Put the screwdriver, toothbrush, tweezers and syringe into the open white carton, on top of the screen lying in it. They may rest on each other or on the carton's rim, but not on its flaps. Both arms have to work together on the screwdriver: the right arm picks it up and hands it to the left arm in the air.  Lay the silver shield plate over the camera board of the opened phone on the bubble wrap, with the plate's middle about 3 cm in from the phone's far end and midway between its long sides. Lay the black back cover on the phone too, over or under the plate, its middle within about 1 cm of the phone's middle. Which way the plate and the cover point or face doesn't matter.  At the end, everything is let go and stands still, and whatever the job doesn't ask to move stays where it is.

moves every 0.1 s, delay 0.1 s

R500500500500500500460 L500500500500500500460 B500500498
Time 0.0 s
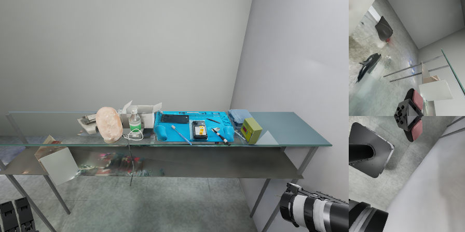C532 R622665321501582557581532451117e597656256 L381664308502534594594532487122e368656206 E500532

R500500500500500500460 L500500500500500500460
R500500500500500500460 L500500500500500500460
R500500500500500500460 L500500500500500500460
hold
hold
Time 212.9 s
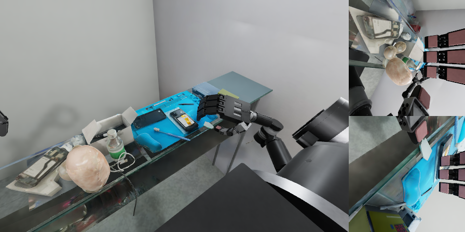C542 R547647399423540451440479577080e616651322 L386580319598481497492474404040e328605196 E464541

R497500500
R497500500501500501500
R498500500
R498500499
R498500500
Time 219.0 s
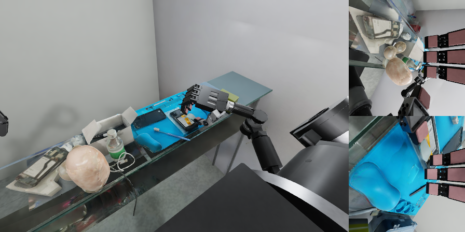C542 R522640408420544461454495589048e604654323 L386580319598481497492474404040e328605196 E464541

R487500503500503500500
R488500505500503500500
R489500505500503500500
R492500503
R492499503500502500500
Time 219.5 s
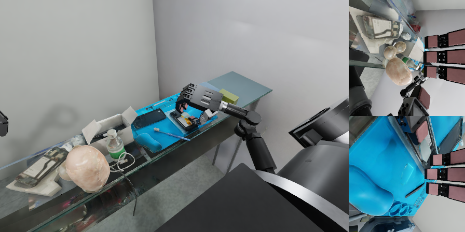C542 R516640410417544465459495591048e599655322 L386580319598481497492474404040e328605196 E464541

R491500504
R492500503500502500500
R493500504500503500500
R493500503
R496500501
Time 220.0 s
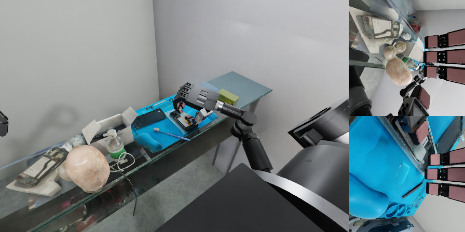C542 R512640412416544469463495593048e595656321 L386580319598481497492474404040e328605196 E464541

R497500502500501500500
R496500504
R495500503500501500500
R496500503
R496500502500501500500
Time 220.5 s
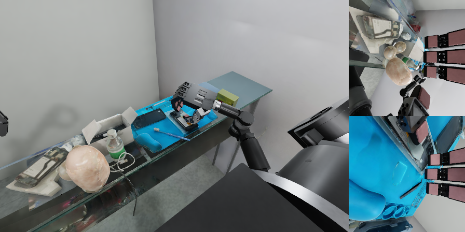C542 R510640413416545470464495593048e593656322 L386580319598481497492474404040e328605196 E464541

R497500502
R498500502
R498500502500501500500
R497500502
R497500501
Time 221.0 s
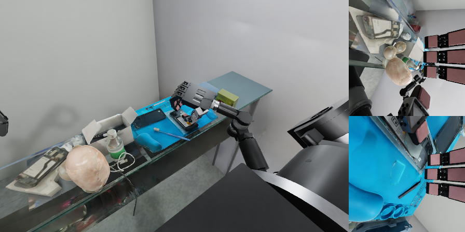C542 R508641415415545472466495594048e592656322 L386580319598481497492474404040e328605196 E464541

R498499501
R498500501500501500500
R498500502
R498500501
R498500501
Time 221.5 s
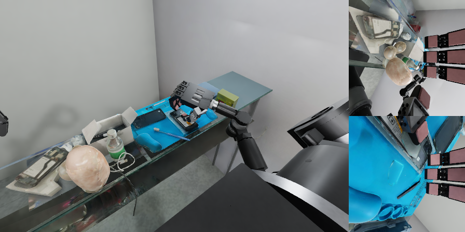C542 R507640415415545472467495594048e591656322 L386580319598481497492474404040e328605196 E464541

R498500502500501500500
R498500502
R498500501
R498500501
hold
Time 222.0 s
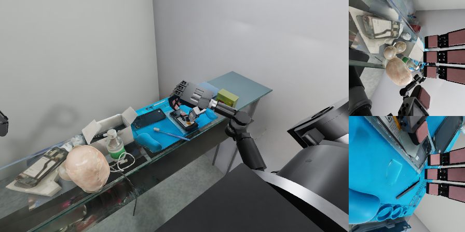C542 R506641416415545473468495594048e590656322 L386580319598481497492474404040e328605196 E464541

hold
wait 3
R500500502500501500511
R501501504500501501511
R501501504
R500500504
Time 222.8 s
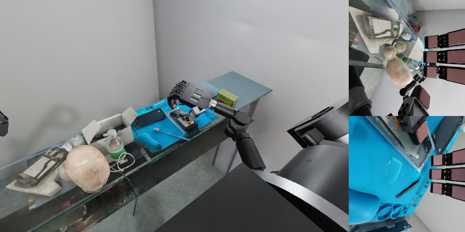C542 R506641417414544474469494595059e589656322 L386580319598481497492474404040e328605196 E464541

R500500503
R501500503
R501500503
R501500503
R501500502
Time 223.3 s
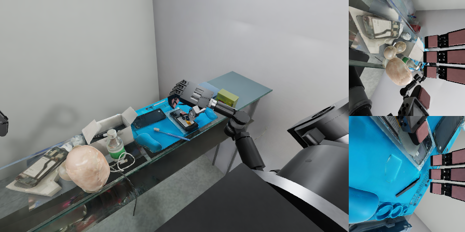C542 R507641419414544474469495595059e589655323 L386580319598481497492474404040e328605196 E464541

R501500502501500500500
R500500502
R500501501
R500502500
R500503500
